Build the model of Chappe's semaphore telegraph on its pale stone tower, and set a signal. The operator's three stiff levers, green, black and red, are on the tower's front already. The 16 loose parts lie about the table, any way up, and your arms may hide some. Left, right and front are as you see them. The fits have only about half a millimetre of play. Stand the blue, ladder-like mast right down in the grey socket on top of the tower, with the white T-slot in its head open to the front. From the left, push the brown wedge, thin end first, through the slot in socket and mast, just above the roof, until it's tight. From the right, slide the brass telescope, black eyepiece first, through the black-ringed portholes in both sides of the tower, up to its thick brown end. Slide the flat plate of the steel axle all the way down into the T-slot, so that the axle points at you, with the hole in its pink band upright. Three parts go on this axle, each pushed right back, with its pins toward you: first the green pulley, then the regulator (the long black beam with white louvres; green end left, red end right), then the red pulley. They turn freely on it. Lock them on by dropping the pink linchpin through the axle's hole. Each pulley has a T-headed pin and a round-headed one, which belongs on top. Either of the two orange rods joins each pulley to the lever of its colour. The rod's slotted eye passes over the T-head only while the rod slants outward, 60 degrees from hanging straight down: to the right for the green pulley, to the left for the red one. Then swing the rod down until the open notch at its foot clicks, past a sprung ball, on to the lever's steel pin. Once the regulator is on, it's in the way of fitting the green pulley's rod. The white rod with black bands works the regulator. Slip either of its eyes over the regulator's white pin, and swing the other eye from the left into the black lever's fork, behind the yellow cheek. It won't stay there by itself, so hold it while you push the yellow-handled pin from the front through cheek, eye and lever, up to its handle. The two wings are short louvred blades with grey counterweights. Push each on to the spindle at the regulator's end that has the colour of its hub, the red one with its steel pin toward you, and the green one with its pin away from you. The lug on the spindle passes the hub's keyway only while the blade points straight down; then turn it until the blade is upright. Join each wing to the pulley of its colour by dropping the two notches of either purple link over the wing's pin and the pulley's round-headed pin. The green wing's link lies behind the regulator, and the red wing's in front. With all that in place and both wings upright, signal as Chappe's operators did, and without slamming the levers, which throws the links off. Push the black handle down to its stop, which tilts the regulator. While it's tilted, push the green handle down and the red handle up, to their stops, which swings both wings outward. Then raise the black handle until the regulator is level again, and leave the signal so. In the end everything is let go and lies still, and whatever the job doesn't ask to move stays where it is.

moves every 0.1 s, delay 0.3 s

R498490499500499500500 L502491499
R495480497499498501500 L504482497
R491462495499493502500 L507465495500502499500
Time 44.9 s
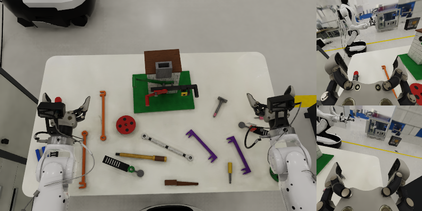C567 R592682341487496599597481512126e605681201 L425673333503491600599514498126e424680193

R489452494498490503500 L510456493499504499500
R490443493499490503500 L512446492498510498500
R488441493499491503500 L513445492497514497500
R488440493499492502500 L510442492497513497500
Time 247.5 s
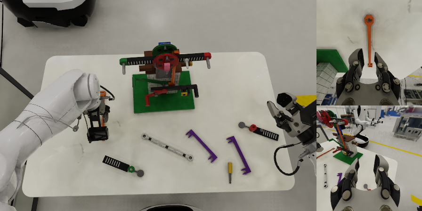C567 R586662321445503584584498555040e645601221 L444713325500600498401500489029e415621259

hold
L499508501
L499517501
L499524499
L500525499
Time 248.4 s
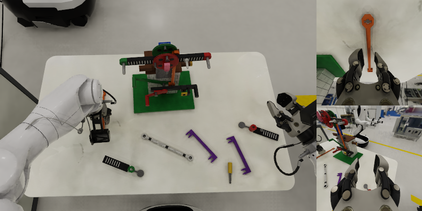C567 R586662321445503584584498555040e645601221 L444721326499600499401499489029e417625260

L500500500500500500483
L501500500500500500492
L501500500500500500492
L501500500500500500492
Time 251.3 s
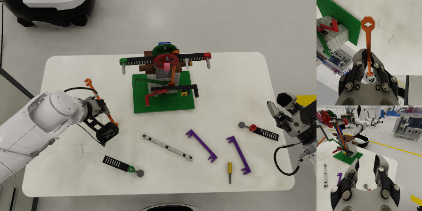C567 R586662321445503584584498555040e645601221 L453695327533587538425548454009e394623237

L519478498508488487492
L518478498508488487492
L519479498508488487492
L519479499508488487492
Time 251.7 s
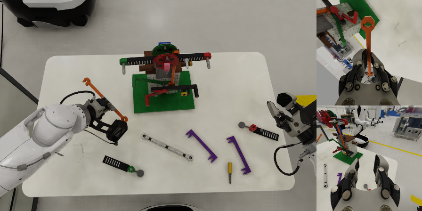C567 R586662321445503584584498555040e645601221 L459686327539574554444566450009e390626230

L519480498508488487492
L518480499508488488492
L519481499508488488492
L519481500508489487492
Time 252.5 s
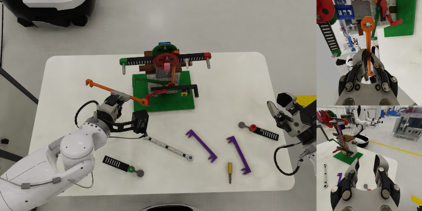C567 R586662321445503584584498555040e645601221 L473668329534542584490591459009e391632229

L514486503508488488492
L513488504508489487492e521526512
L510491506508488487492e523527511
L506493507508487487492
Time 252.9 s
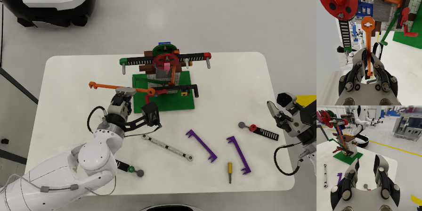C567 R586662321445503584584498555040e645601221 L478661330523525594513595471009e396639234

L506495507507487488492
L503498508506489490492
L502499508506491491492
L499500506504493493492
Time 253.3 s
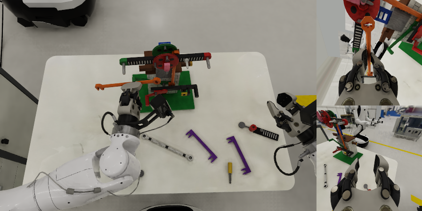C567 R586662321445503584584498555040e645601221 L482657333509509599534593488009e405648239

L500501504502495495492
L499501504502495496492
L499501503502497497492e508511497
L499501501e504508496
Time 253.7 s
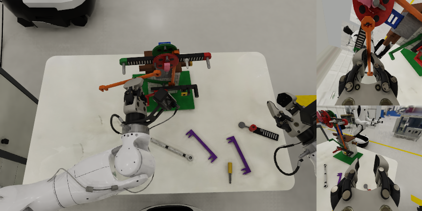C567 R586662321445503584584498555040e645601221 L483656335498501600545589500009e412654243

L498502500
hold
hold
L498501504499499501492
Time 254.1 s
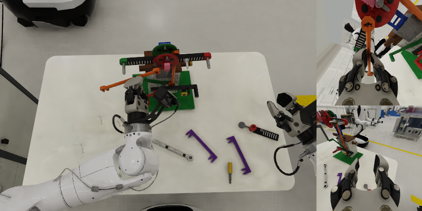C567 R586662321445503584584498555040e645601221 L483656336495499600548588503009e415657243

L498500506
L499499505
L500498502
Le502504498
Le502504498
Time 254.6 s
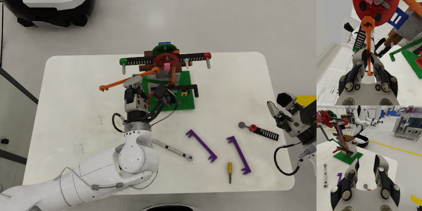C567 R586662321445503584584498555040e645601221 L482656337494500600547588503009e415657243

hold
hold
hold
hold
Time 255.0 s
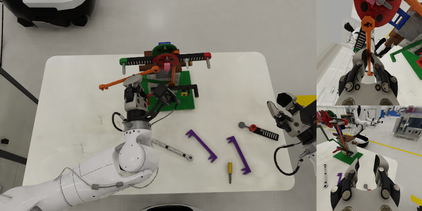C567 R586662321445503584584498555040e645601221 L482656338494500600547588503009e416658242

hold
hold
L500500501501499499492
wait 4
L499500499
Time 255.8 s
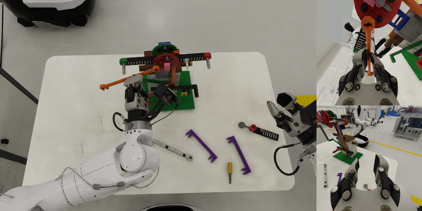C567 R586662321445503584584498555040e645601221 L483656338494499600548588504009e416658243

L499500499
hold
hold
hold
hold
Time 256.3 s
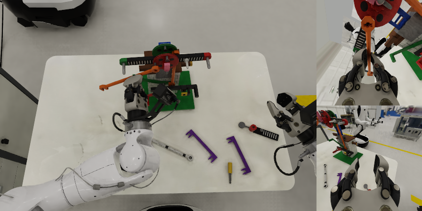C567 R586662321445503584584498555040e645601221 L482656338493499600548588504009e416658242

L500500502499501501492
L500500504
L500498505
L500498506
L500499506
L500499507
L500499506e503504499
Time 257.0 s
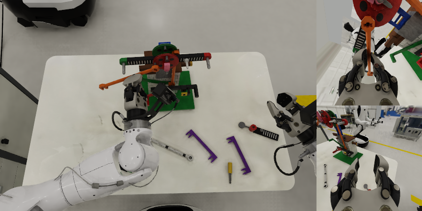C567 R586662321445503584584498555040e645601221 L482656339494500600548588503009e416658243

L499498506e503505498
L499500503
L500501502
hold
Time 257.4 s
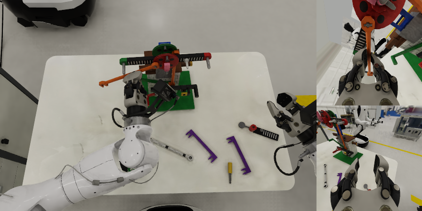C567 R586662321445503584584498555040e645601221 L482655341494500600548588503009e417658243

hold
hold
hold
L501502500500500497492
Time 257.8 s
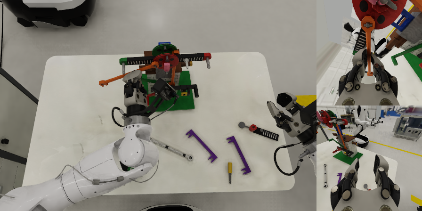C567 R586662321445503584584498555040e645601221 L482655341494500600548588503009e417659242

L502503500500501494492
L504507500500501489492
L505509501500500485492
L506511500499500483492
L506510500499500483492
L507509500500500483492
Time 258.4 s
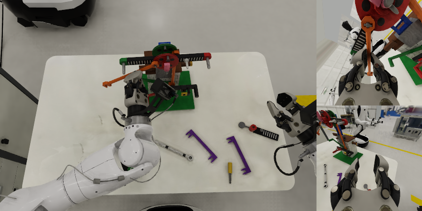C567 R586662321445503584584498555040e645601221 L483657342495499600558582503009e418661242

L508509500500500483492
L509510500499500482492e517518489
L509509500499499482492e520520486
L508509500499499482492
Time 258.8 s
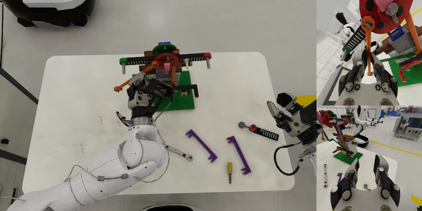C567 R586662321445503584584498555040e645601221 L486660342495500600576565503009e422665240

L509508500499499482492
L509506500500499483492e522518484
L508505499500500486492e524520480
L505507499499500489492
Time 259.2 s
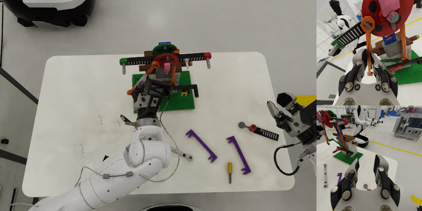C567 R586662321445503584584498555040e645601221 L489663342495501600590543504009e429672236

L505506500499500489492
L506503500500499489492e522512485
L504502500500499492492e523512483
L503504500499499493492
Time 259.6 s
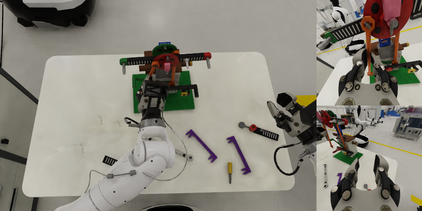C567 R586662321445503584584498555040e645601221 L492664342495501600597525504009e437677230

L502503500499500494492
L502501500500500496492
Le508504493
Le507503494
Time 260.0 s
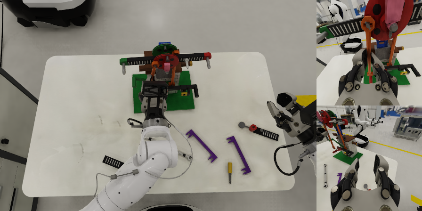C567 R586662321445503584584498555040e645601221 L494665342495501600599514505009e444681226

L499502499
hold
hold
hold
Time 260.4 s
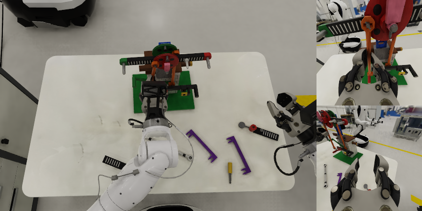C567 R586662321445503584584498555040e645601221 L494665342495501600599511505009e447682225

hold
L501499500500500499492
L502500500500500497492
L503501500500500496492
L503502500500499496492e517505489
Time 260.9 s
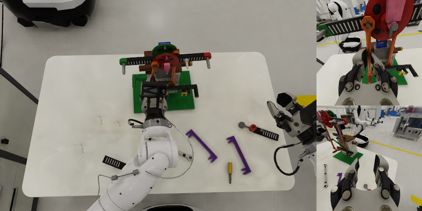C567 R586662321445503584584498555040e645601221 L494665342495501600599511505009e447682225

L502502501501499496492e520506487
L502504500501500495492
L503504500500500495492
L503502500500500495492
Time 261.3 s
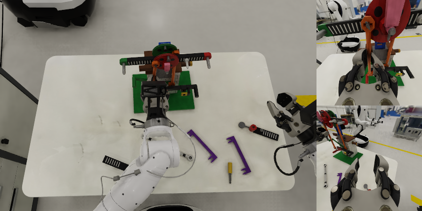C567 R586662321445503584584498555040e645601221 L495664342494500600600506506009e450683223

L504501500500500496492e514502492
L504500500e515502492
L504501500499501498492
L505501499
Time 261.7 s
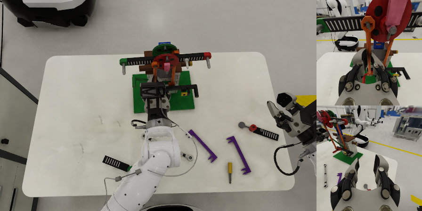C567 R586662321445503584584498555040e645601221 L497665342494499600600500506009e454684220

L504500499
L504500499
L504500499
L504500499
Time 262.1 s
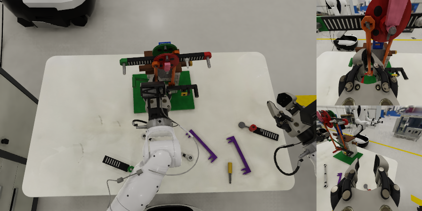C567 R586662321445503584584498555040e645601221 L497665343495500600600498505009e458684219

L504500499
L504500499
L503500499
L503500499
L503500499
L503500499
L503500499
L503500499
L503500499
L503500499
L503500499
R500501499497502499500 L501500500
R500501499494503498500 L499500500
R497503497489505496500 L499500500500500500518
R496506495486507495500 L499500500500500500518
R493508490485507495492 L499500494500500500515
R492511488483507495492 L497500489e503503486
R490514486483507496495 L497501480e502505479
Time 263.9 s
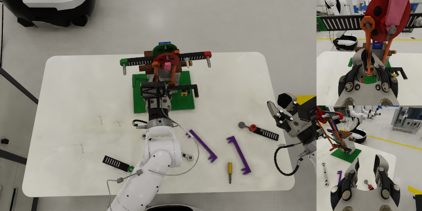C567 R586664320452515586587500549040e643594222 L498665342495500600600497505017e458684218

R489514485483507496500 L496502475
R488517482483506496500e491485507 L489501472499503500500
R486518481483505497500 L482500470499508501500
R487519482484504497500 L470498476500508501500
